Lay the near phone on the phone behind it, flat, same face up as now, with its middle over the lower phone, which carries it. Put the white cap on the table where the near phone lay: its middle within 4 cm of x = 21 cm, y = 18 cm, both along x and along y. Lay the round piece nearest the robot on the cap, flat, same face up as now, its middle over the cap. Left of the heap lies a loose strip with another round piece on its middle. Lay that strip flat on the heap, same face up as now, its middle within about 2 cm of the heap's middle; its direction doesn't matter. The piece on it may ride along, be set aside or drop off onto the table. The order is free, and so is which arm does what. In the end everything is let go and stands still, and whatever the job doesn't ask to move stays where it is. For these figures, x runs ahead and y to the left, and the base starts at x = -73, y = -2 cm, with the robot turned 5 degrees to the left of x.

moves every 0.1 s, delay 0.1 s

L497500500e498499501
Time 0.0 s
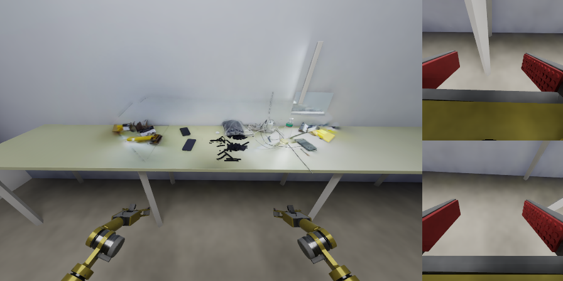C532 R604701379503567574600497500083e608645237 L392701381500566575600503498084e386645239 E500532

R499505496 L489503497497497498500e493499503
R499505496 L478504495494495497500e486497508
R499503498 L468502494493493496500e478495511
R499504498 L461500492491491494500e472493514
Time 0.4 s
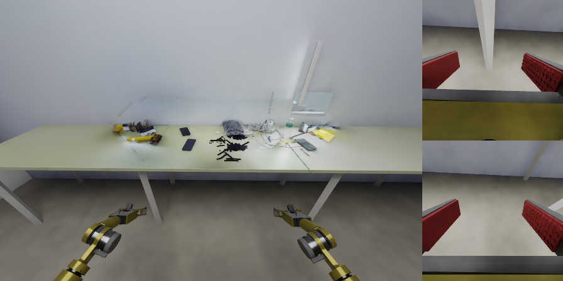C532 R604701379503567574600497500083e608645237 L384701379498571570600499505084e380643242 E500532

R499504497 L457496490489490493500e467490517
R499502498 L455489488489489493500e462486520
L455482484488489492500e459482520
L457475480487490492500e457477521
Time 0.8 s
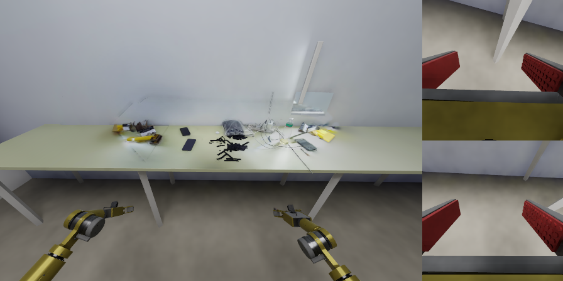C532 R604701379503567574600497500083e608645237 L366698373497583556597490521084e365637250 E500532

L460467477486490492500e456473522
L464460472486491493500e457468521
L469453468486492494500e458465518
L473449464486493494500e460462515
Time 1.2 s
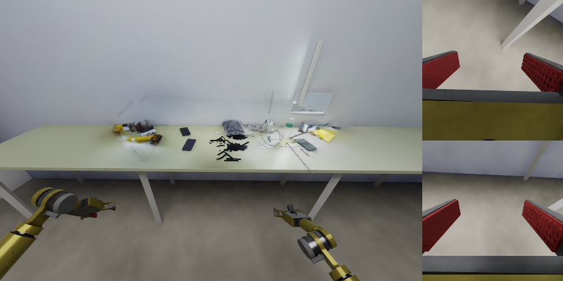C532 R604701379503567574600497500083e608645237 L351682361500594535592486537084e347625258 E500532

L476445461487495496500e463460512
L479443457487497498500e466460508
L480444455488498499500e470460506
L482447455489498500500e474463502
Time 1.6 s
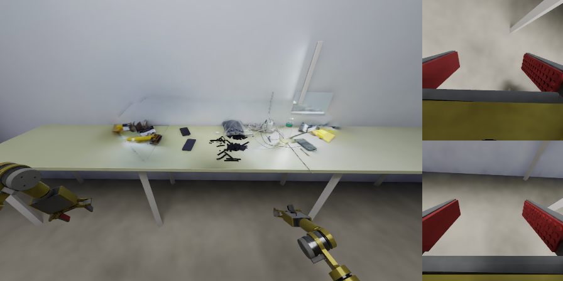C532 R604701379503567574600497500083e608645237 L343658342503599516589490545084e333608263 E500532

L484452457490498501500e479466500
L485458462491499502500e483470499
L488466468493500502500e487475498
L491475476495500501500e491483497
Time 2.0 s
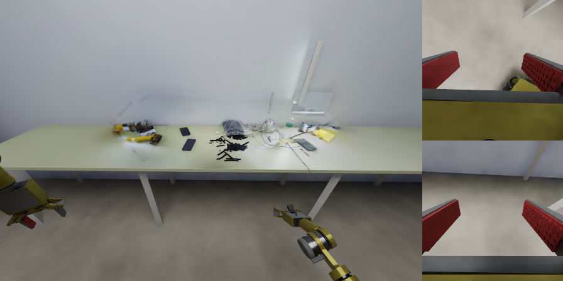C532 R604701379503567574600497500083e608645237 L336640325500600503588499547084e325596263 E500532

L495487486e495491498
L499496495e498497499
hold
hold
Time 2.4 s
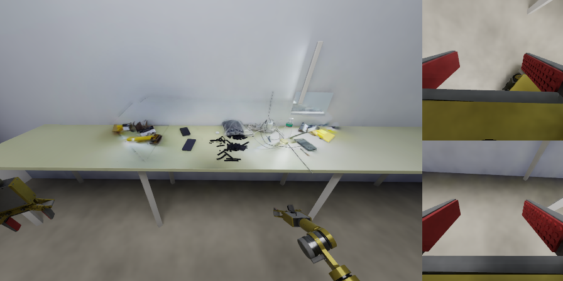C532 R604701379503567574600497500083e608645237 L335636322500600501588500547084e324592263 E500532

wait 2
B505499494
B510498488
B514498484
B518497481
B519497479
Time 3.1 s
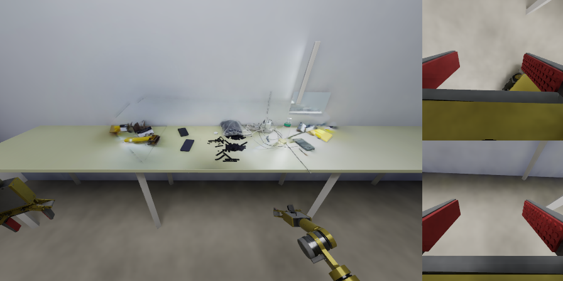C532 R609709383502567574600497500083e612653241 L340644325500600501588500547084e328600266 E500532

B519496479
B519496479
B519496479
B518496479
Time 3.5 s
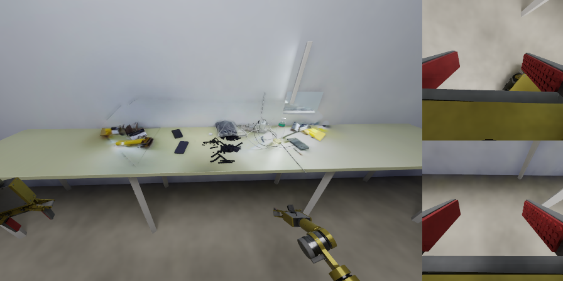C532 R610706375504567574600497498083e611649234 L340641322500600501589500546084e327597263 E500532

B518496478
B518496478
B519496478
B519496479
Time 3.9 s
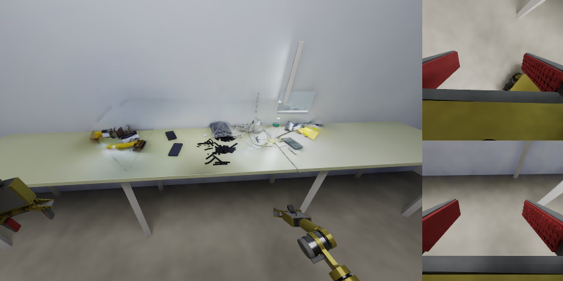C532 R610704380503567574600497499083e613648239 L341639324500600501589500546084e329595265 E500532

B519496479
B519496479
B519496479
B519496479
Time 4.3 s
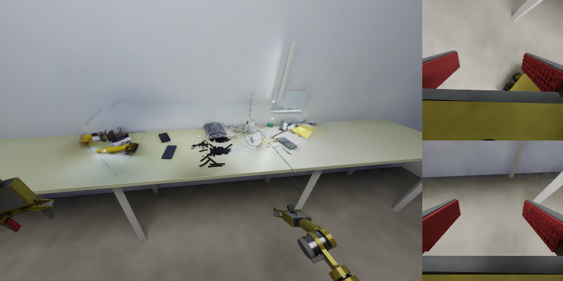C532 R609704378504567574600497498083e609648237 L339639326500600501589500545084e326595267 E500532

B519496478
B519496478
B519496478
B519496479
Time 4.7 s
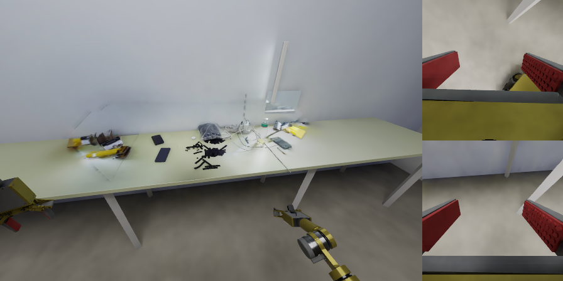C532 R607703379503567574600497499083e609646237 L337638325500600501589500546084e325594265 E500532

B518496479
B518497479
B518497479
B519497479
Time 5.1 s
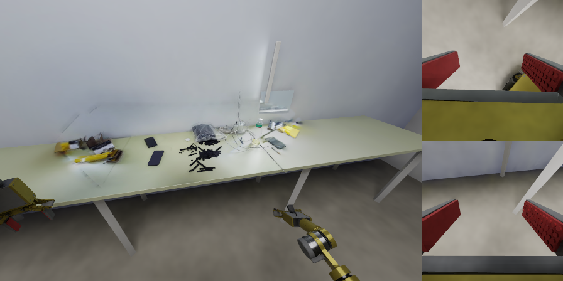C532 R610707380504567574600497498083e611650238 L340642329500600501589500545084e327598270 E500532

B519496478
B519496479
B519496478
B519496478
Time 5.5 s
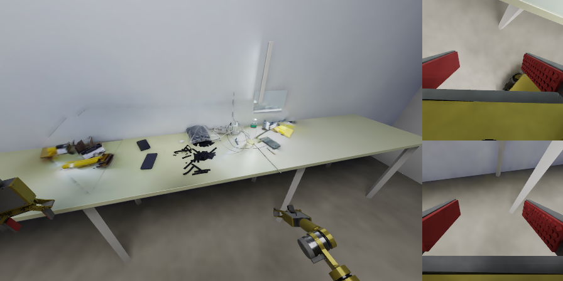C532 R606702380504567574600497497083e607645238 L336637329500600501589500545084e323593270 E500532

B519496479
B519496479
B519496479
B519497479
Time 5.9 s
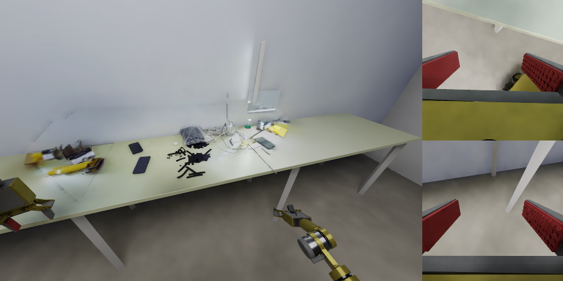C533 R609705382503567574600497499083e612648240 L340640326500600501589500546084e328596267 E500532

B519497479
B519497479
B519496479
B519496478
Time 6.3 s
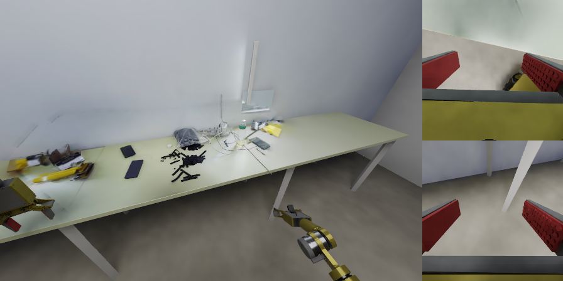C533 R609705378504567574600497498083e610649237 L339640325500600501589500545084e326596266 E500532

B519496478
B519496478
B519496478
B519496479
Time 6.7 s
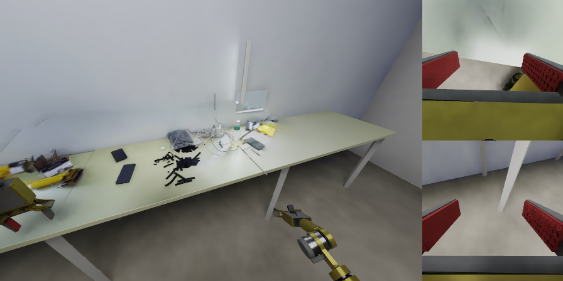C532 R611703380503567574600497499083e614647238 L342638324500600501589500547084e330594265 E500532

B519497479
B519497479
B519497479
B519496479
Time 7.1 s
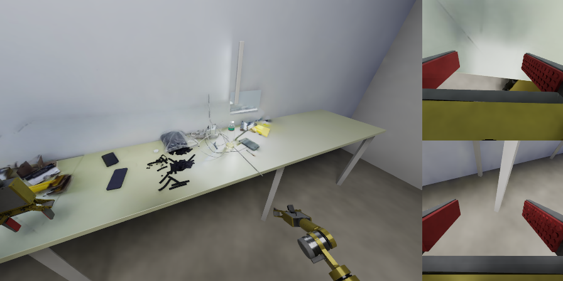C532 R608704381503567574600497499083e611647239 L338639325500600501589500546084e327595266 E500532

B519496479
B519496479
B519496479
B519497478
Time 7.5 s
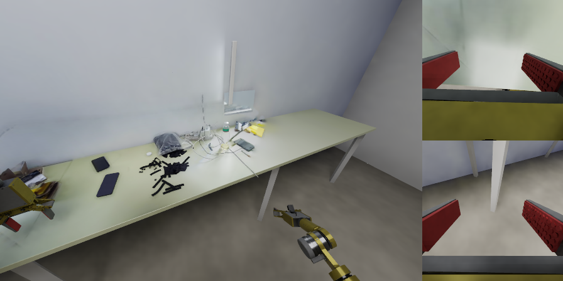C532 R609703380503567574600497499083e612646238 L340638324500600501589500546084e328594265 E500532

B519497478
B519497479
B519497479
B519496479
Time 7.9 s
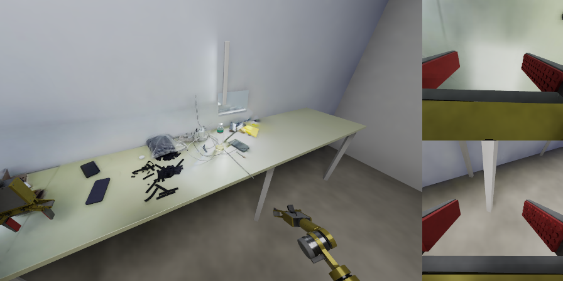C532 R610702381502567574600497500083e614645239 L341637324500600501588500547084e330593264 E500532

B519496479
B519496478
B519496478
B519497479
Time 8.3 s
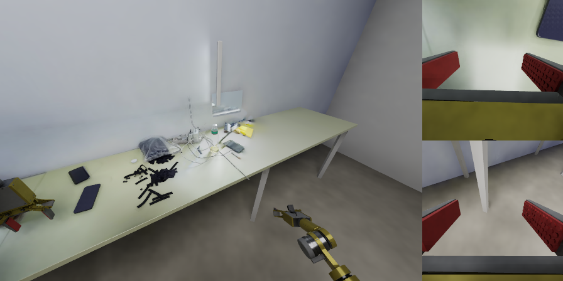C531 R609701381503567574600497499083e611644240 L340636327500600501589500546084e327592268 E500532

B519497479
B519497479
B519497479
B519497479
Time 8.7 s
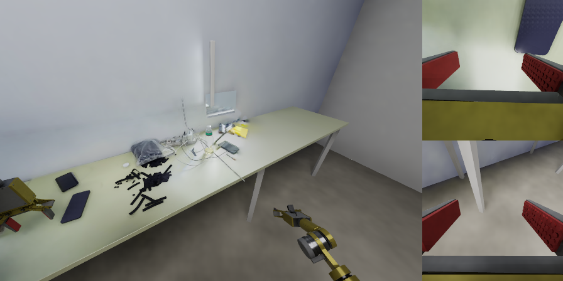C532 R609704379503567574600497499083e611648238 L339639325500600501589500546084e327595266 E500532

B519497478
B519496478
B519496478
B519496479
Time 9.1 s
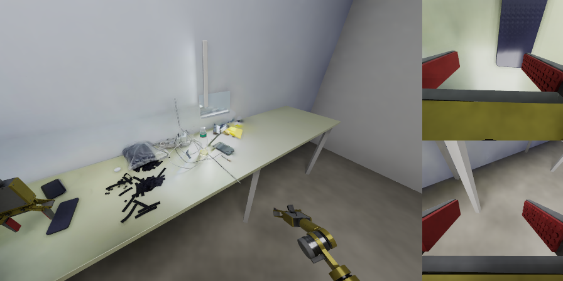C531 R606702381503567574600497499083e609645239 L337637325500600501589500546084e325593266 E500532

B519497479
B514498484
B509499490
B505499494
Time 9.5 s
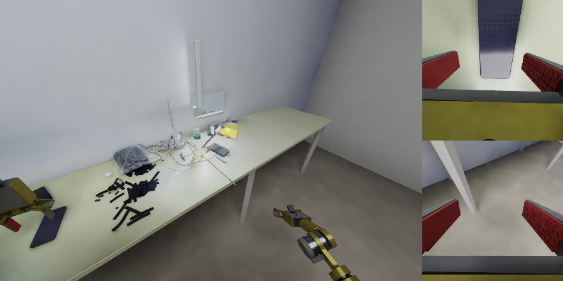C532 R606702380502567574600497500083e610646238 L338637322500600501588500547084e326593261 E500532

hold
hold
hold
hold
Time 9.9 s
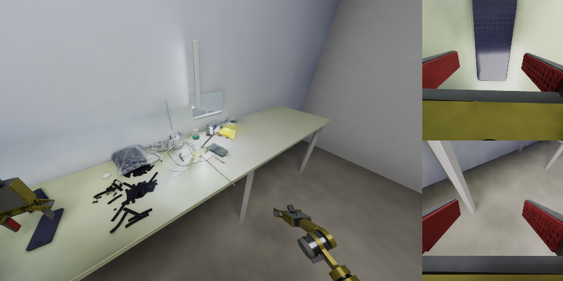C532 R606702380502567574600497500083e610646238 L337637320500600501588500548084e326593261 E505532

E620513
E620513
E578507
E522502
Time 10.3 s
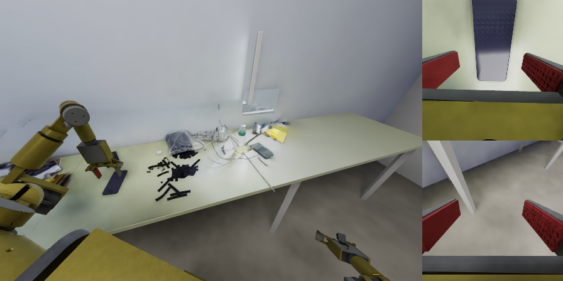C534 R650703336527567569594497467083e607646201 L377638370500600501599500515084e347594318 E521534

hold
hold
L500510503500501501500e497500497
L500529509500503501500e492500492
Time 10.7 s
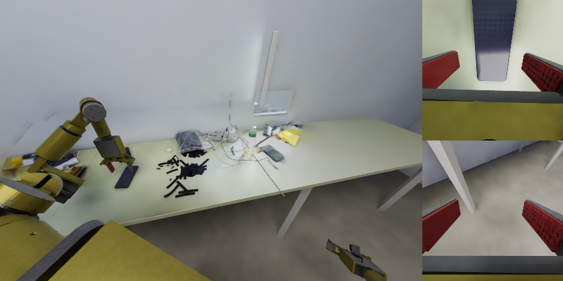C534 R657703325532567567592497460083e604646193 L388639379500600501600500508084e352594328 E524534

L498534509500503500500e491500490
L496518503e495500494
L498504499
hold
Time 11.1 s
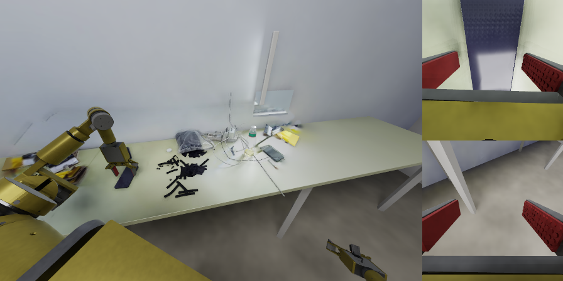C534 R657703325532567567592497460083e604646193 L387648382500600501600500505084e350594326 E524534

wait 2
L499503501500501501500
L499505502
L500506501
L500507501
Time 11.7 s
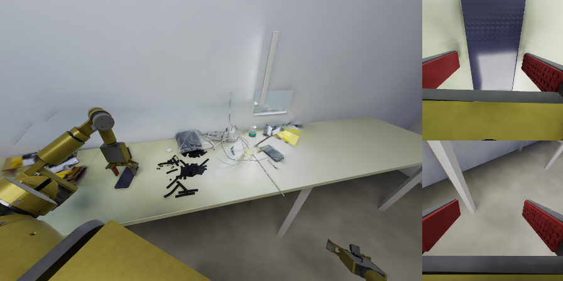C534 R657703325532567567592497460083e604646193 L387649382499600501600501505084e351594326 E524534

L500504500499500500479
L500501499499500500479
L500500500500500500485
L500500500500500500495
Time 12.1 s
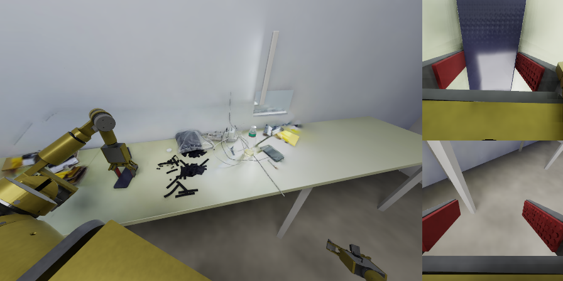C534 R657703324532567567592497460083e604646193 L387650382499600501600501504069e351594326 E524534

L500500500500500500495
L500500500500500500495
L493482511500495500505
L486465522500490500500
L481462534501486500500
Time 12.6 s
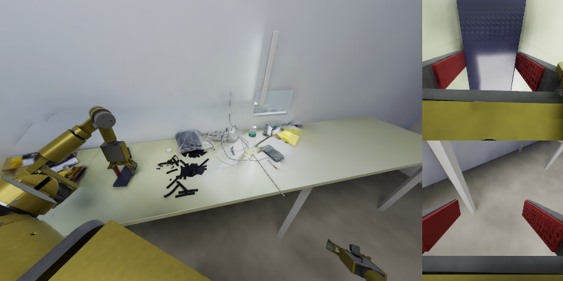C534 R657703324532567567592497460083e604646193 L384644386499600500599501511069e352589330 E524534

L478466539501483500500
L476467540501482500500
L477467541501482499500
L488480524500490499500
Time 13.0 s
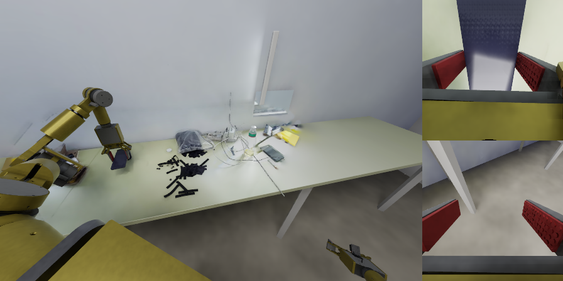C534 R657703324532567567592497460083e604646193 L373630403499600500593501537069e354578337 E524534

L498493507
hold
hold
hold
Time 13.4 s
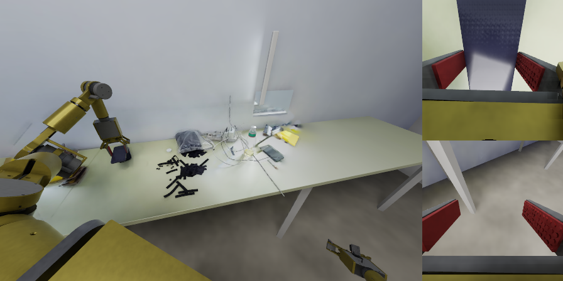C534 R657703324532567567592497460083e604646193 L373629404500600500592500539069e357575340 E524534

L500501502e500500500
L499504508501498499500e503500503
L497507516501496498500e507499506
L495511522500494498500e511496509
L493513525500493498500e513493512
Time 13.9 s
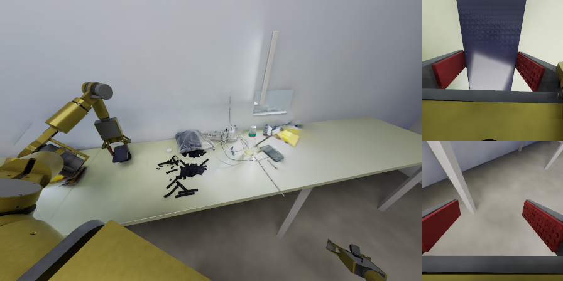C534 R657703324532567567592497460083e604646193 L371632410502600501590498544069e359574343 E524534

L491514526500494498500e515492512
L489515524500494499500e516491513
L487515521500494500500e517489512
L484514517500495501500e516488512
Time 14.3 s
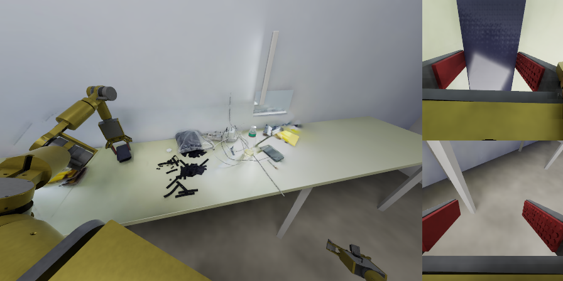C534 R657703324532567567592497460083e604646193 L366639421503600501585497552069e366570348 E524534

L484511514500495502500e516488510
L486509510499496502500e514488509
L490506506499498502500e511490507
L494502503e505496503
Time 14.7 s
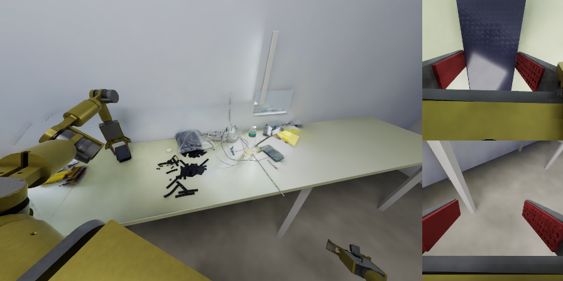C534 R657703324532567567592497460083e604646193 L360643425500600500582500557069e371566351 E524534

L498501501e500500500
hold
hold
hold
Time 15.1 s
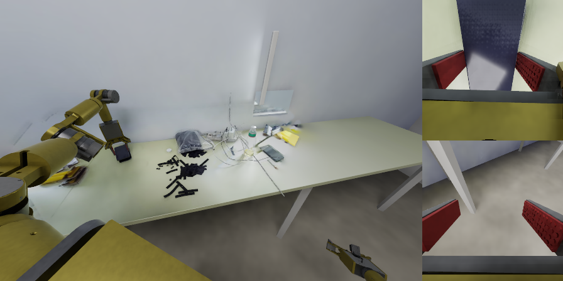C534 R657703324532567567592497460083e604646193 L359643425500600500583500556069e372565352 E524534

hold
L500505501500499500500
L500510501
L500510500
L500507499
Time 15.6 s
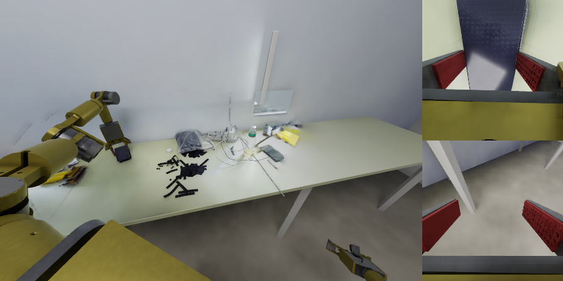C534 R657703324532567567592497460083e604646193 L359646425499600500582500557069e372566352 E524534

L500503500500500500515e497505498
L500501500501500500515
L500500500501499500513e497503498
L499501499500500500505
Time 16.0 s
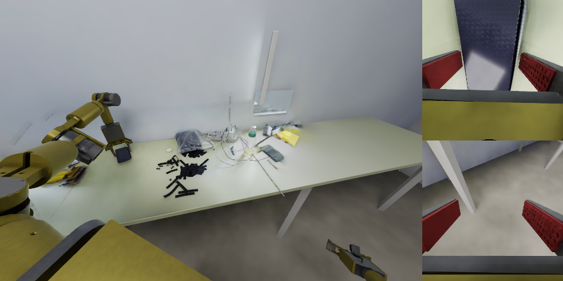C534 R657703324532567567592497460083e604646193 L360647426500600501582499557082e371568351 E524534

hold
hold
hold
L512483502500505500496
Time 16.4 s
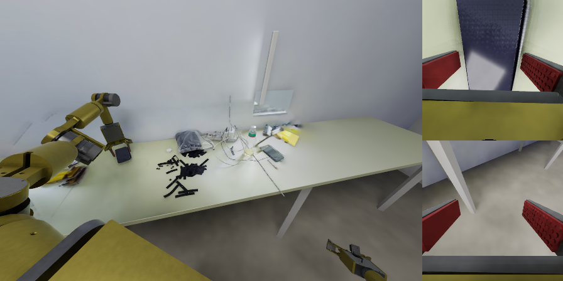C534 R657703324532567567592497460083e604646193 L359647426500600501582500557082e372567352 E524534

L525466505500510500500
L537463509500514500489
L544467510500517500492
L546469510500519500489
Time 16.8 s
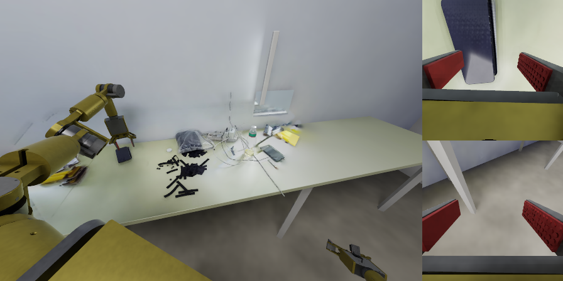C534 R657703324532567567592497460083e604646193 L373634428500600500592500540070e378561355 E524534

L546469509500519500494
L547469509501518499489
L548469510500518499493
L527481506499510500500
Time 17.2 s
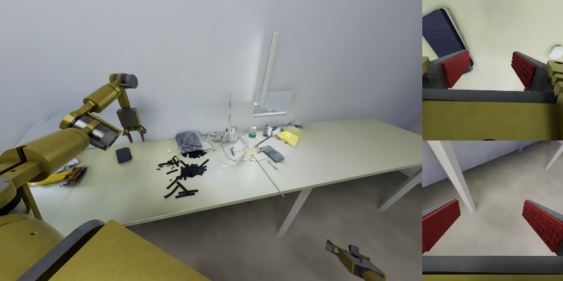C534 R657704324532567567592496460083e603644193 L392622432499600502599500513056e389555358 E524534

L510494502
R500502500e501505499 L500498499e499505500
R499506499e502514498 L500498499e495514499
R500508500e502519498 Le493519499
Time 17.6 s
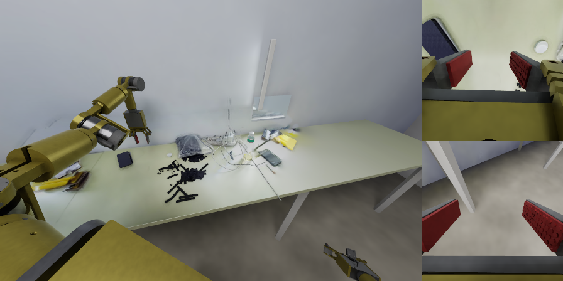C534 R656711324532568566591496460083e602645194 L393628434500600501599500511056e393558360 E524534

R500508500e502519498 Le494519499
R500506500e503519498 Le494519499
R500504500e503519498 Le494519499
R500502500e503519498 Le494519499
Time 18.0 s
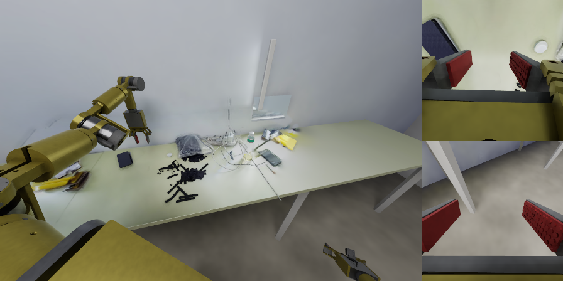C534 R656712324532567567592496460083e601645194 L394628434500600501599500511056e393558360 E524534

Re503519498 Le494518499
Re503519497 Le493518499
Re504519497 Le494519499
L509507504501505500500e504505501
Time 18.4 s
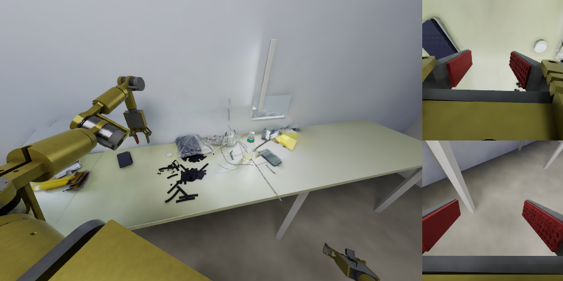C534 R656712324532567567591496460083e601645194 L394628434500600501599500511056e394559360 E524534

L534526513503516501500e515516503
L560547518504528502500e529527504
L575559513504534502500e536533502
L575556506503531500500e533532500
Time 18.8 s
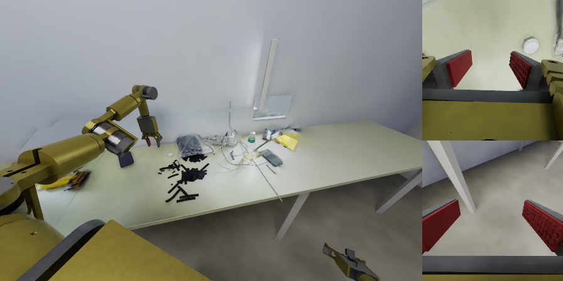C534 R656712324532567567591496460083e601645194 L416645441499600507597502475056e401566361 E524534

L552539500501520500500e523520499
L521516498500507500500e509508499
L504504499
hold
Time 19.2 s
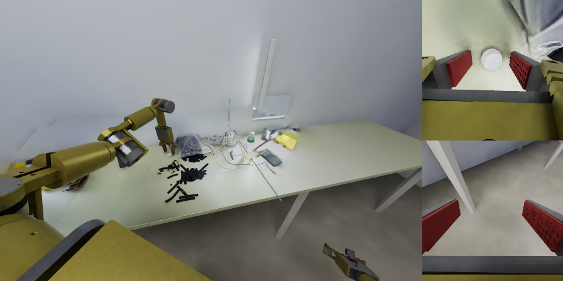C534 R656712324532567567591496460083e601645194 L429654441501600508591502458056e408573361 E524534

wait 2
L499501502501500500500
L498502503502500500500
L498505501
L500507500
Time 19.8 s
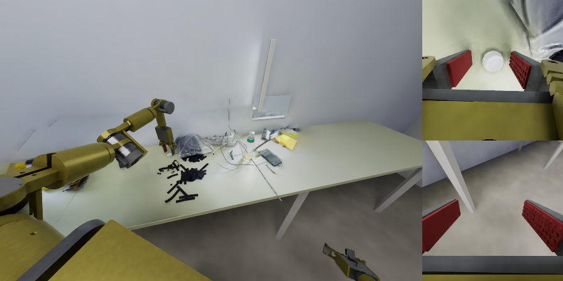C534 R656712324532567567591496460083e601645194 L429655441501600509590503457056e407574361 E524534

L500505500500500500472
L500501500500500500472
L500500500500500500480
hold
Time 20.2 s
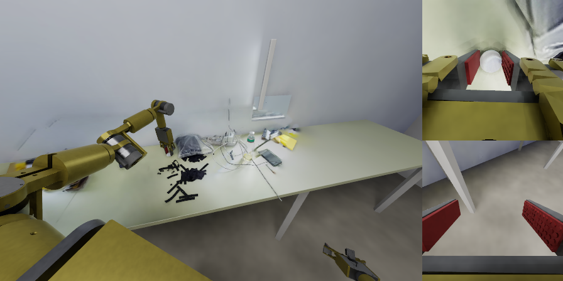C534 R656712324532567567591496460083e601645194 L428656441501600510591503458032e406576361 E524534

hold
hold
L494483489500505500506
L487466477500511500500
L479465469501515500500
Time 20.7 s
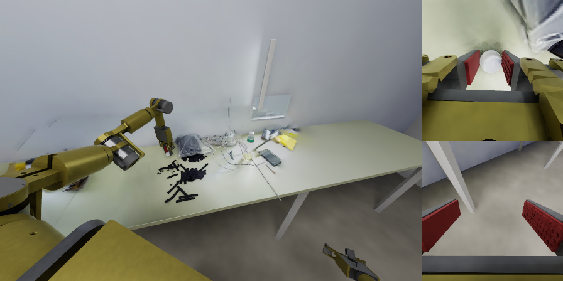C534 R656712324532567567591496460083e601645194 L426649436502600509587503451032e399578359 E524534

L476469464501517500500
L474472461500517500500
L475472461500517500500
L485484479500509500500
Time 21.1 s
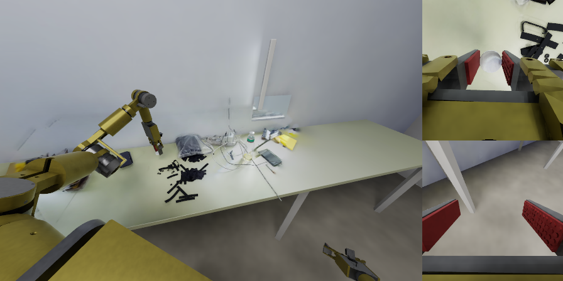C534 R656712324532567567591496460083e601645194 L417636420504600509571503430032e384583355 E524534

L495496495
hold
hold
hold
